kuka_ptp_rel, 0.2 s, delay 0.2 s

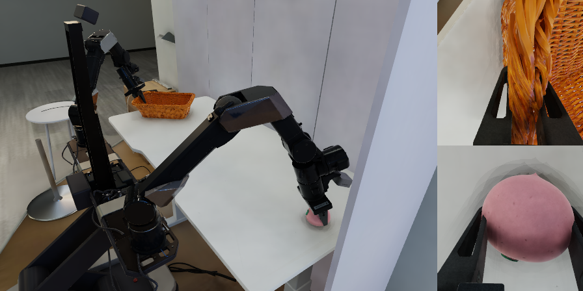R joints -24 137 -83 15 0 0, 431 -522 20, 34 -14 -93, -41 -91 -1, 57. L joints 44 132 -82 39 -28 -3, 325 535 57, 33 -32 -89, 63 -62 46, 18. Camera -146 -888 581, 49 73 -48, 83 -56 -1

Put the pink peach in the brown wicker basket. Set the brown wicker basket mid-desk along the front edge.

R: PTP_REL {A1 4.54, A2 -6.54, A3 1.30, A4 4.83, A5 -0.21, A6 0.56}
R: GRIP(16.3)
L: PTP_REL {A1 -7.70, A2 -4.26, A3 5.49, A4 -1.84, A5 0.14, A6 -1.98}
L: GRIP(0.0)
